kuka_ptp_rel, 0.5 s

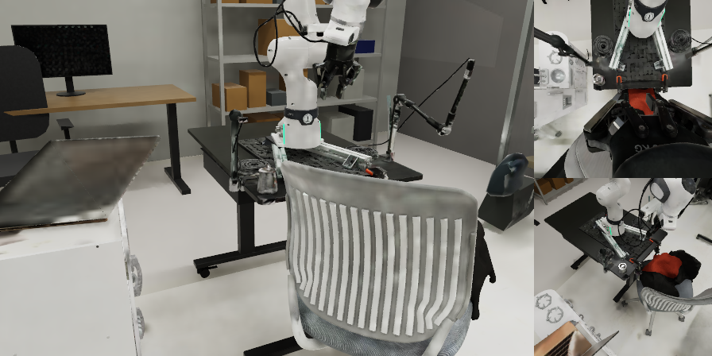R joints -3 -17 -5 -138 -5 104 -7, 69 355 429, 0 -31 -95, -100 -1 1, 44. Camera 662 1463 639, -32 -88 -35, -94 34 0

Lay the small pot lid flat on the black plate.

PTP_REL {A1 -3.51, A2 2.22, A3 -4.37, A4 -4.93, A5 -3.66, A6 7.70, A7 -5.01}
GRIP(43.8)
